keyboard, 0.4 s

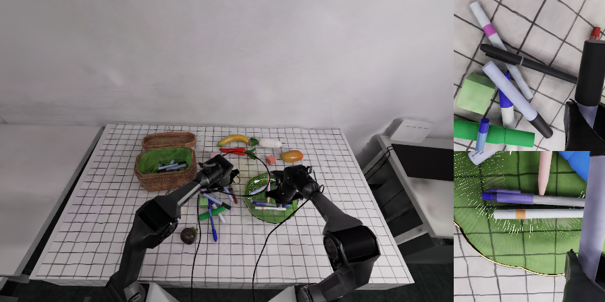R 240 789 370, 0 100 0, 100 0 -4, 15. L 10 791 454, 5 97 24, 87 -16 47, 15. Camera 894, 2 78 63, 100 -3 0

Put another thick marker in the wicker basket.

R> a23 r27 w4 i1 q1 j5 x15 L> a23 r26 w11 i1 q2 x15
